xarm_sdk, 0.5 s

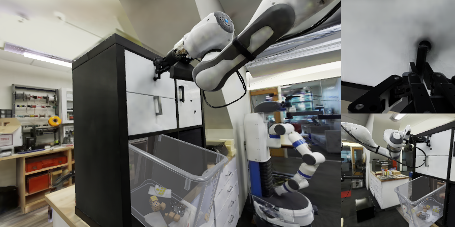R 766 18 631, 95 -32 -7, 32 95 0, 14. Camera 370 518 398, 57 -82 5, -82 -57 -6
arm.set_servo_cartesian([766.4, 18.3, 631.3, 179.4, 85.8, 160.9])
arm.set_gripper_position(139)

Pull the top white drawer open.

arm.set_servo_cartesian([661.5, 22.8, 632.0, 180.0, 85.8, 161.5])
arm.set_gripper_position(0)
